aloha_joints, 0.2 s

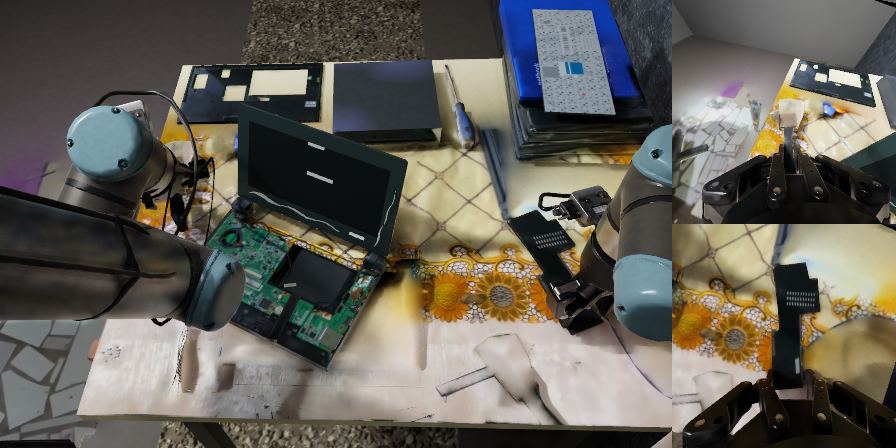R joints 72 -87 143 -146 -90 -215, 363 -280 10, 0 0 -100, 29 -96 0, 55. L joints 67 -75 137 -177 -71 143, 541 311 64, 50 14 -85, 31 -95 3, 19. Camera 1 4 716, 59 7 -81, 4 -100 -6
[1.177, -1.316, 2.386, -3.087, -1.241, 2.498, 0.22, 1.249, -1.519, 2.503, -2.555, -1.572, -3.759, 0.62]

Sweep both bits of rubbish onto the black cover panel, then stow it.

[1.137, -1.608, 2.349, -2.617, -1.379, 2.291, 0.00, 1.249, -1.519, 2.503, -2.555, -1.572, -3.759, 0.17]
